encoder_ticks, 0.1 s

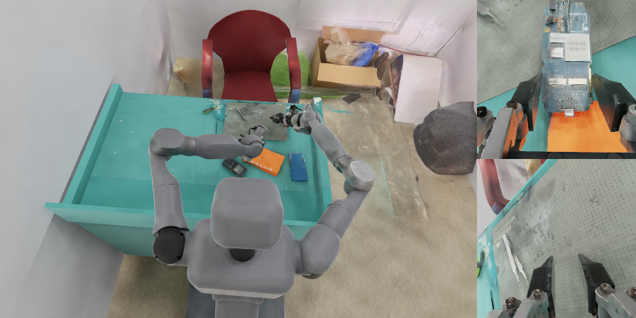R joints 22 53 -63 57 149 -31 20, 774 -127 51, 54 51 -67, -15 -73 -67, 25. L joints 143 76 -98 -89 -126 19 -54, 636 -45 50, 66 -11 -74, -37 -91 -20, 47. Camera -179 17 1212, 51 2 -86, 7 -100 2
2298,2656,1334,2698,3746,1691,2278,25,3672,2915,934,1031,610,2269,1430,47

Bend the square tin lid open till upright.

2298,2656,1334,2698,3746,1691,2278,24,3703,2934,903,1158,579,2280,1499,32
